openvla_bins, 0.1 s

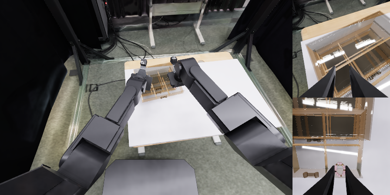R 147 -63 666, -5 35 94, 97 -22 13, 18. L -9 -99 695, 20 -30 93, 97 22 -13, 25. Base. Camera 689, 0 -50 -86

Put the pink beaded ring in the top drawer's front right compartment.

129 127 131 131 128 129 34 128 128 128 128 128 128 64 128 128 128
